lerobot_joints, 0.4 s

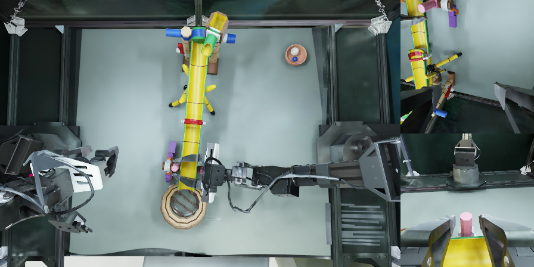R joints 10 14 36 26 -41 -16, -36 59 136, 10 97 -23, 99 -11 -1, 30. L joints -21 -27 20 25 88 69, 11 207 284, 35 -28 -89, 3 96 -29, 61. Camera 3 -2 854, 7 0 -100, 0 -100 0
{"right_j1.pos": 9.5, "right_j2.pos": 14.2, "right_j3.pos": 36.4, "right_j4.pos": 25.9, "right_j5.pos": -41.1, "right_j6.pos": -16.5, "right_grip.pos": 49, "left_j1.pos": -20.5, "left_j2.pos": -27.0, "left_j3.pos": 19.9, "left_j4.pos": 25.0, "left_j5.pos": 88.2, "left_j6.pos": 68.6, "left_grip.pos": 100}

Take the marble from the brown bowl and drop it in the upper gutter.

{"right_j1.pos": 10.3, "right_j2.pos": 11.9, "right_j3.pos": 39.5, "right_j4.pos": 26.8, "right_j5.pos": -41.9, "right_j6.pos": -16.7, "right_grip.pos": 51, "left_j1.pos": -20.5, "left_j2.pos": -27.0, "left_j3.pos": 19.9, "left_j4.pos": 25.0, "left_j5.pos": 88.2, "left_j6.pos": 68.6, "left_grip.pos": 100}
